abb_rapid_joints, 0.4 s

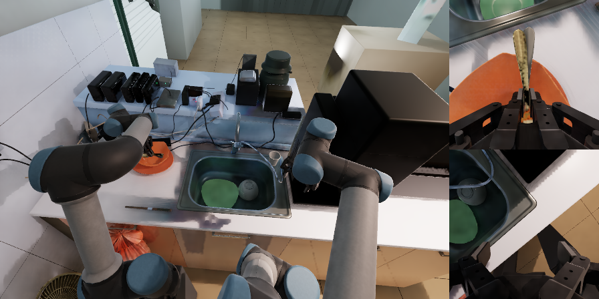R joints -204 -117 115 -89 -91 17, 329 -253 305, 0 -2 -100, -66 -75 1, 85. L joints -165 -59 83 -98 -111 129, 574 451 121, -16 -41 -90, -94 35 0, 7. Camera -122 6 973, 67 3 -74, 8 -100 2
T_ROB_R: MoveAbsJ [-203.7,-116.8,115.4,-89.1,-90.8,17.3], vmax, fine, tool0;
T_ROB_R: g_MoveTo 84.9;
T_ROB_L: MoveAbsJ [-165.2,-59.3,83.1,-97.7,-110.8,128.6], vmax, fine, tool0;
T_ROB_L: g_MoveTo 7.4;

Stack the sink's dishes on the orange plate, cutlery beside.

T_ROB_L: MoveAbsJ [-164.2,-65.2,86.2,-94.8,-110.5,129.5], vmax, fine, tool0;
T_ROB_L: g_MoveTo 0.0;
